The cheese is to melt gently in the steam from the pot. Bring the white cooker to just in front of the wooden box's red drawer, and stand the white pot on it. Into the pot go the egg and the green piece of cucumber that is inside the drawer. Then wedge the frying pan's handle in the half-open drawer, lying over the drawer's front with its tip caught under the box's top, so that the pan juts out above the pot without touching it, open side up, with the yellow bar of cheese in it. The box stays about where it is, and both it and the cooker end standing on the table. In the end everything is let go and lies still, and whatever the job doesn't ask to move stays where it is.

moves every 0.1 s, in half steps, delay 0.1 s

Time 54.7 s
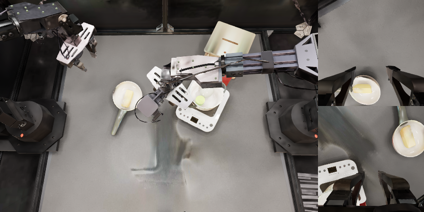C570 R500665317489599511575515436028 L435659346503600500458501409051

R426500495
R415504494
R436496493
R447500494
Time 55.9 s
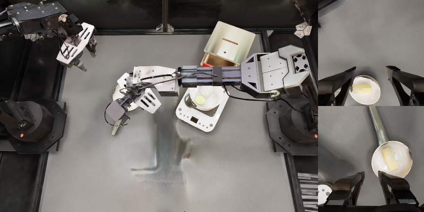C570 R478674317489599512575516435028 L435659346503600500458501409051

R489494497500500506500
R489496497
R491492496
R495490495
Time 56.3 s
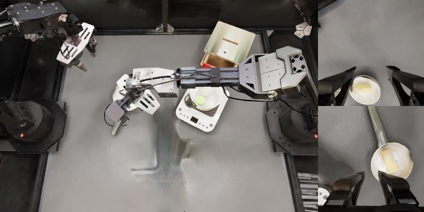C570 R477676317488599511575516435028 L435659346503600500458501409051

R497486497
R497486497
R496484495
R496486495
R496486495
R497486497
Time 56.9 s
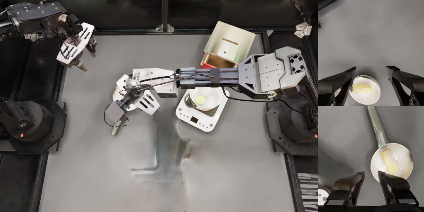C570 R476677317488599511574516435028 L435659346503600500458501409051

R498486499
R498486499
R498488499
R499492498
R501494502
hold
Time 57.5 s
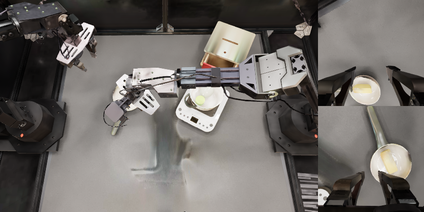C570 R476675317487599511574517435028 L435659346503600500458501409051

hold
hold
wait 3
R498514501
R494528502
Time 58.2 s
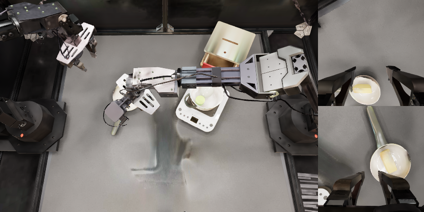C570 R476675317487598511574517435028 L435659346503600500458501409051

R493550504
R492570508
R496578507
R499570511
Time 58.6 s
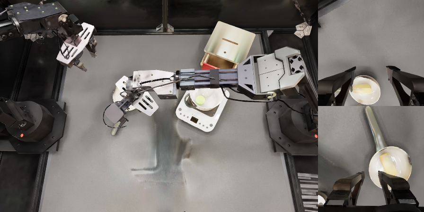C570 R474679317485598511574519436028 L435659346503600500458501409051

R503548512
R505536509
R506528509
R506526509
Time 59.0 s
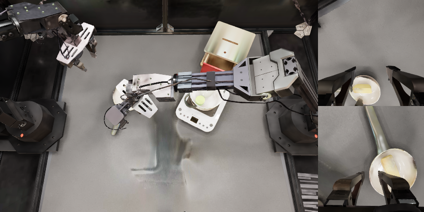C570 R474683317485598511574519436028 L435659346503600500458501409051

R506528509
R506526507
R504520507501500496472
R501510504501500498472
R501506502502500499485
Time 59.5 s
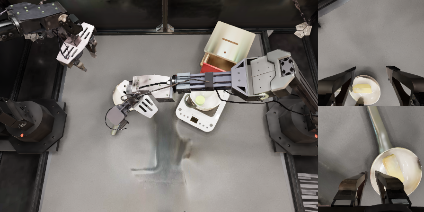C570 R474686317487598511574518436010 L435659346503600500458501409051

hold
R500502500500500500496
hold
R500486500
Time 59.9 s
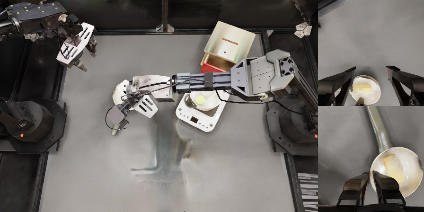C570 R474687318487598512574518436005 L435659346503600500458501409051

R501474498
R500452500
R498430499
R492424500
R489426499500498508496
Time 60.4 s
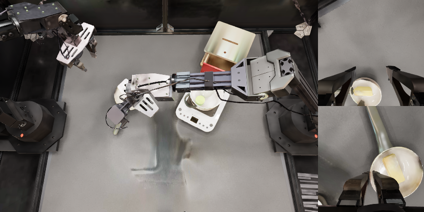C570 R476684318491599512574515435005 L435659346503600500458501409051

R487438499500498508496
R489452499500498508496
R489460499500498508496
R491462498500498508496
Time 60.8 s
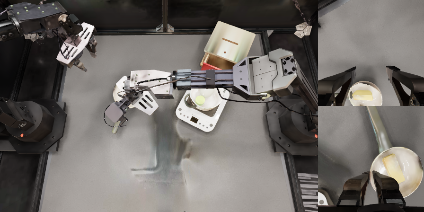C570 R476680318491599512574515435005 L435659346503600500458501409051

R489462499500498508496
R490462501500498508496
R491472498502500506496
R494482500
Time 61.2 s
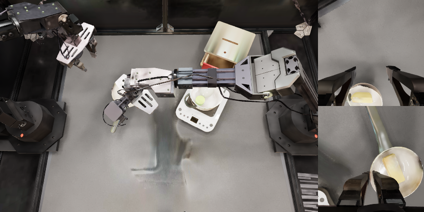C570 R475677318488599512574516435005 L435659346503600500458501409051

R498492499
R499496496
R499498496
R499498496
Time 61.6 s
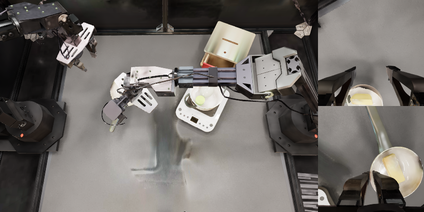C570 R475675318487598512574517435005 L435659346503600500458501409051

hold
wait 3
R502500501494514502496
R504500501489530505496
R507496504487540506496
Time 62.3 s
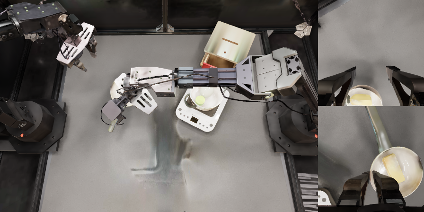C570 R475675317487599511571517431005 L435659346503600500458501409051

R513498509487544506496
R518502514489546505496
R520502513489546505496
R523500515491544505496
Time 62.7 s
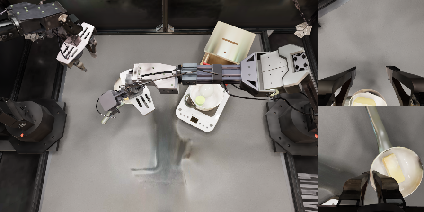C570 R476673317484598508548515414005 L435659346503600500458501409051

R526500512490544503496
R528496513492544502496
R531496514494546502496
R533492514496546501496
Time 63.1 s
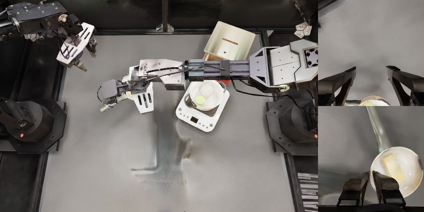C570 R479671318483598508522511403005 L435659346503600500458501409051

R536492517496544501496
R538494517498544499496
R538496519497546497496
R538494519498546494496
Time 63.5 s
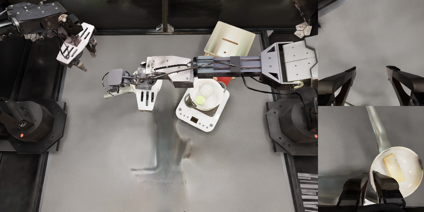C570 R483667319483598510493509401005 L435659346503600500458501409051

R541496520500544492496
R543498519499544490496
R540496518499546490496
R542496518498544486496
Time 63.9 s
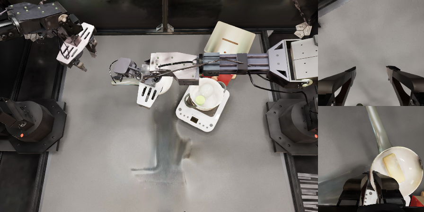C570 R489664320489598513465508407005 L435659346503600500458501409051

R540494518498544486496
R539492521498544486496
R534486520496544486496
R534486520496544485496
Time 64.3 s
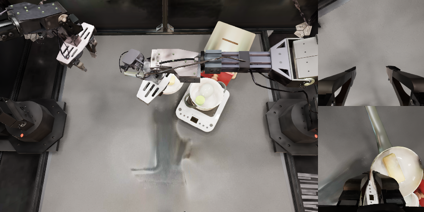C570 R495662321500599513442511419005 L435659346503600500458501409051

R534488520494544485496
R535494515493544483496
R534496518493544481496
R535496515491544482496
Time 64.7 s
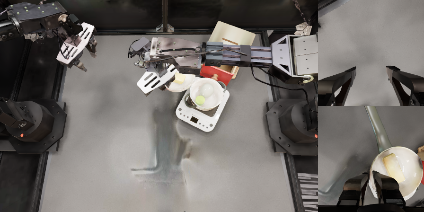C570 R500657323509599509423513438005 L435659346503600500458501409051

R533502516488542480496
R535506515487542481496
R535506515486542479496
R535508513486544479496
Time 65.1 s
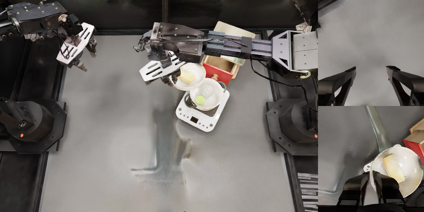C570 R506653324518598498410516459005 L435659346503600500458501409051

R535508513485544481496
R533508514485542483496
R535504513485542483496
R539500512484544486496
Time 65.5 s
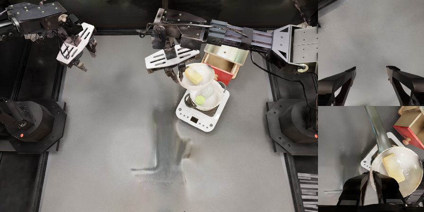C570 R511651326523596485404521482005 L435659346503600500458501409051

R538498510484544486496
R541498512484544488496
R540498510484544488496
R538500510485544492496
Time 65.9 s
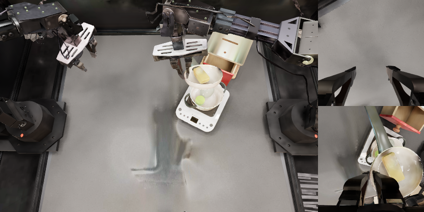C570 R516648327522593471403525507005 L435659346503600500458501409051

R536502509485546492496
R533504508488546493496
R533508506487546491496
R529512507490546492496
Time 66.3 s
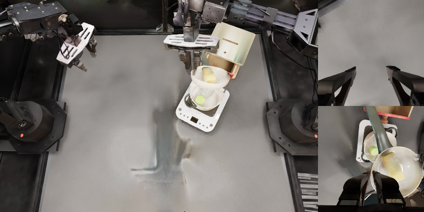C570 R521646329514591460410528532005 L435659346503600500458501409051

R527516507490546492496
R522520506492546494496
R518526505494546491496
R513532503494530493496
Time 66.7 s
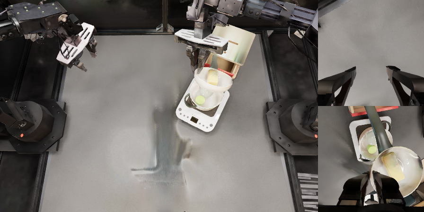C570 R524645329503589455422531555005 L435659346503600500458501409051

R509534502495514495496
R508538500496504493496
R509536502496502493496
R509536502496502493496
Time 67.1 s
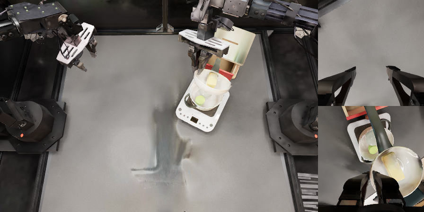C570 R525648330499589454427531561005 L435659346503600500458501409051

R511534501496500493496
R511530501496500493496
R509526502494500493496
R508524500494500493496
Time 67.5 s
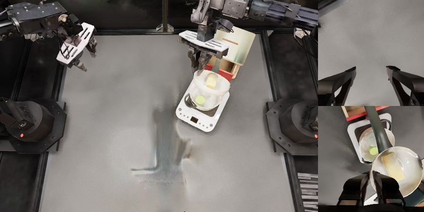C570 R525649330499589454428530562005 L435659346503600500458501409051

R509524502494500493496
R508526500496500493496
R508522500496500493496
R504516501
R502510501
R502506501
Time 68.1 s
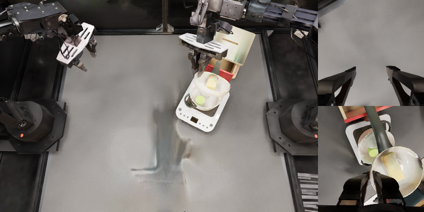C570 R525652330501588453428533561005 L435659346503600500458501409051

hold
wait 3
R504506507499504498496
R509514516499510496496
R514518527499510496496
